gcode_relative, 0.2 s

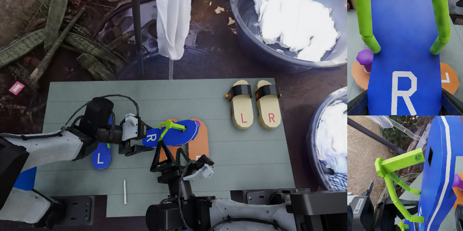R 158 -8 266, 97 17 -18, -6 -53 -84, 97. L 208 60 185, -3 -87 -48, -99 -2 10, 64. Camera 55 3 883, 31 -3 -95, -3 -100 2

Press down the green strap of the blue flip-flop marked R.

T1 G91 G1 X3.0 Y2.3 Z-1.0 A2.6 B-0.1 C-0.1 S98.1
T2 G91 G1 X0.0 Y0.0 Z0.0 A0.0 B0.0 C0.0 S23.1
